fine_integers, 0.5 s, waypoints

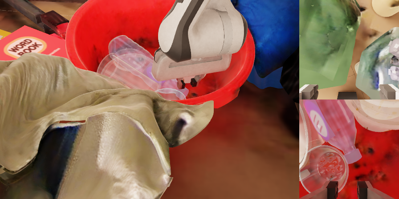R 479 -726 118, 6 6 -100, -61 -79 -9, 24. L 337 454 464, 4 -2 -100, 2 -100 3, 77. Camera 153 -4 781, 38 -63 -68, -85 -53 1
47867,-72551,11752,-28960,9953,-635,2380,33702,45438,46377,31153,326,656,7739

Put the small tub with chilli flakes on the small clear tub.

48780,-72461,6927,-28453,9868,-37,2555,33698,45439,46372,31153,327,653,7800
